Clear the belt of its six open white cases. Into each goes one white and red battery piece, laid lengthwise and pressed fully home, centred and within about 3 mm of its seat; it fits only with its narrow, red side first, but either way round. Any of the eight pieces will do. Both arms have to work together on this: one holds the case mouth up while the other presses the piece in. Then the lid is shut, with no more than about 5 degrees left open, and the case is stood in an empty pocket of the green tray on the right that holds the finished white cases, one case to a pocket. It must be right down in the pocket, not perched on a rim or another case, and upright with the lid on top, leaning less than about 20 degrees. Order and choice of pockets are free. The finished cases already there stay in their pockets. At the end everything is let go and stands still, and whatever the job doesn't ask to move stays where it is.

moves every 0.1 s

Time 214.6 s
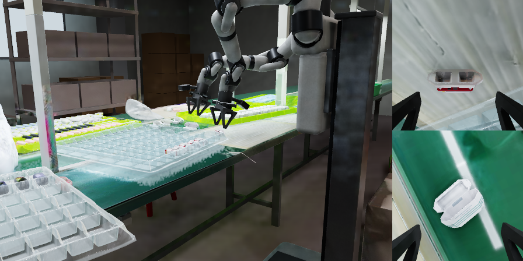C512 R495563640472594481449502586079e589499649 L522569593484599494538500407075e524455538

R497494505511477493500
R495493502510477493500
R495493499510477493500
R496494497511477493500
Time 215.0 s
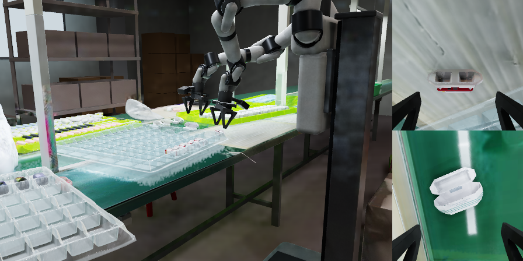C512 R495563642488599488425499566079e584487647 L522569593484599494538500407075e524455538

R496495498511476493500
R496499498509479494500
R496503498508482495500
R497513498505488496500
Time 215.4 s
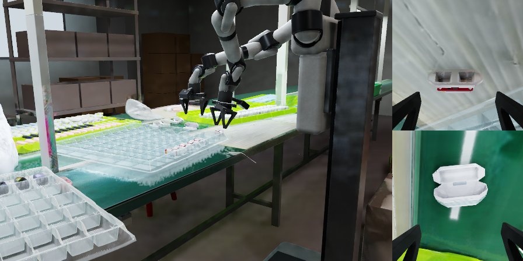C512 R494564642498600498410499543079e580483642 L522569593484599494538500407075e524455538

R497519496503492498500
R499514495501496499500
R500507494
R498500496
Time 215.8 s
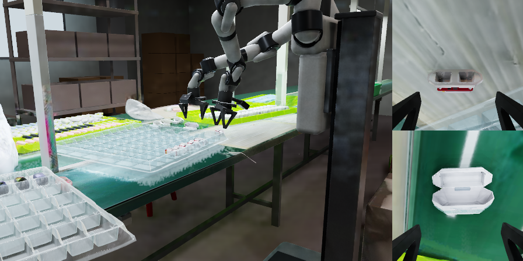C512 R494568642500600500408500539079e578485640 L522569593484599494538500407075e524455538

R498499498
R498499498
R498500498
R498500497
R499500498
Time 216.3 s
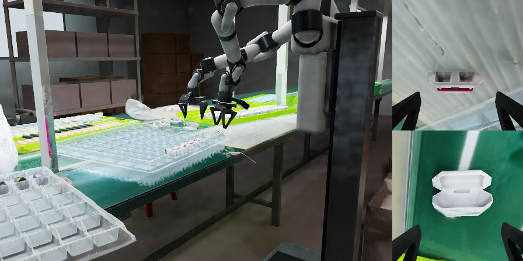C512 R494568641500600500408500539079e578485640 L522569593484599494538500407075e524455538

hold
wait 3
R498508500 L500503501497500509500
R496517499 L500507502493500519500
R497520495 L508511504491503522500
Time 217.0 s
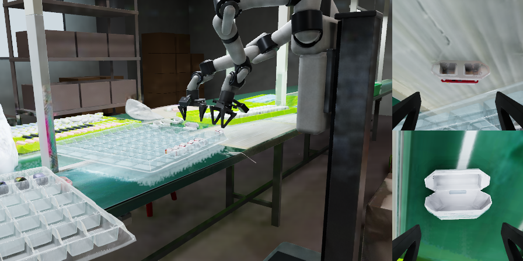C512 R493572642500600501408500539079e576486638 L520569594467594487540501408075e524458547

R499516493 L511514504491503521500
R498511495 L507513503493503516500
R499511498 L504513502494502512500
R500508497 L502513500496501507500
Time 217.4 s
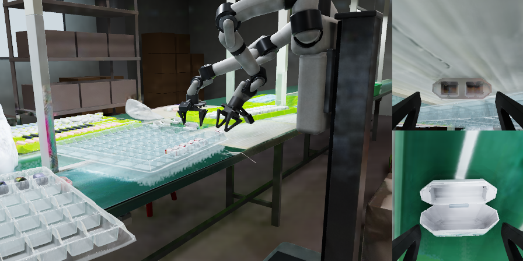C512 R493577642500600501408500538079e575489636 L522572596448583480537501407075e526466563

R500503496 L501514498498501502500
R499500497 L501509498
R499500498 L499505497
L498503497500500501460
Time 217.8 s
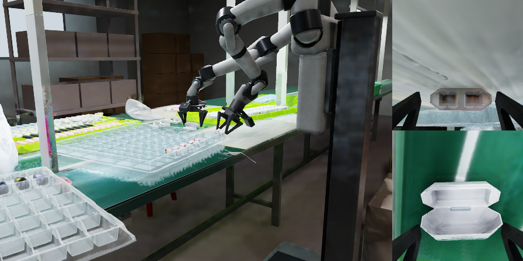C512 R493577641500600501408500538079e575489636 L523574596448583479537500407075e526469565

R499500498 L498503497500500500460
R499500498 L498503498500501500460
L499503499500501500460
L499503499500501500460
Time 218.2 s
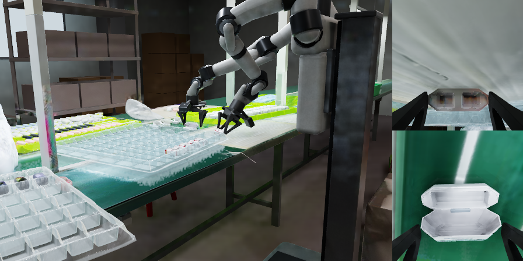C512 R493577641500600500408500538079e575489635 L523575596447582479537501407060e526469565

L499502498500500500460
L499493498
L500484499
L499472499501500499490
L497466499502498497490
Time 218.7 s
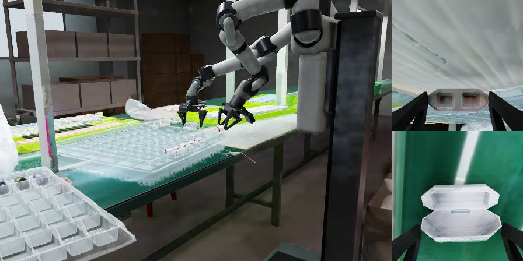C512 R493577641500600500408500538079e575489635 L523570595447583480536501407060e526465564

L494471499507495490490
L491479499511493485490
L488484494513491482490
L488486494514490481490
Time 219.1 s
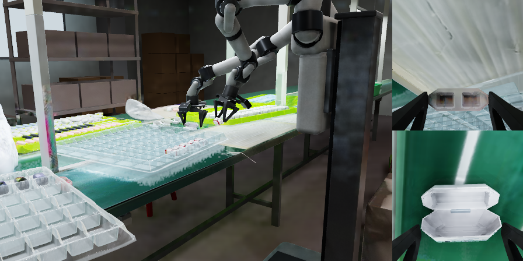C512 R493577641500600500408500538079e575489635 L522562595466593488543504410060e524455546

L489485497515490482490
L489485496515490482490
L491486497515491481490
L491488495515491480490
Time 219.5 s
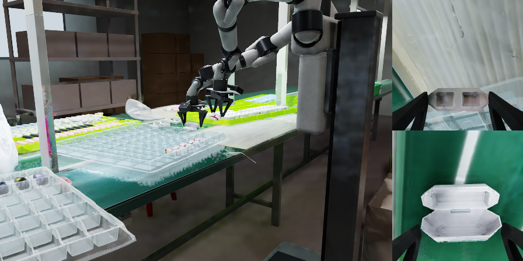C512 R493577641500600500408500538079e575489635 L519557594492600506554509417060e526451524

L490488495514491480490
L489488494514490481490
L491488495514491481490
L492489494513491480490
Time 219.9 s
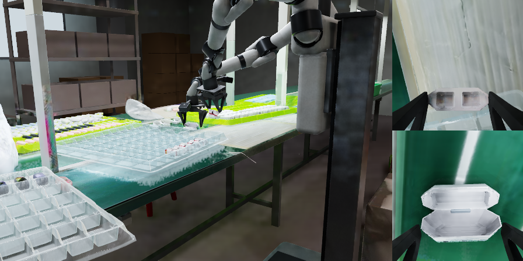C512 R493577641500600500408500538079e575489635 L516552594517595527566510425060e530452512

L490488494513491480490
L491487495514492480490
L492488495514492480490
L492488496514492480490
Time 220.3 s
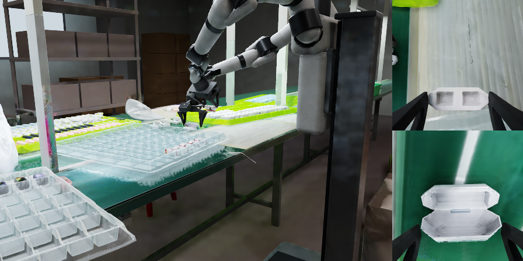C512 R493577641500600500408500538079e575489635 L512546593540577550577503436060e531455506

L495493497508495488490
L498498498502498496490
L501498500
L501497501
